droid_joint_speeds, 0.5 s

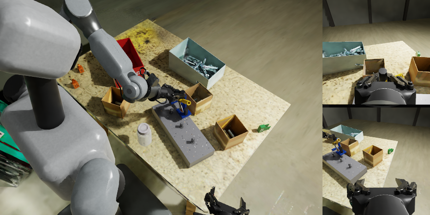R joints 41 -56 -65 124 55 -32 -52, 291 -454 246, 75 30 -58, 38 -92 1, 89. L joints 126 72 -80 -117 -134 -19 -56, 539 -32 205, 81 -22 -55, -26 -97 1, 22. Camera -48 -480 1045, 43 44 -79, 71 -70 0

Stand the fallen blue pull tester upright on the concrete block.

[0.00, 0.00, 0.00, 0.00, 0.00, 0.00, 0.00, 0.00, 0.14, 0.01, 0.01, 0.05, 0.11, -0.02, -0.03, 1.00]
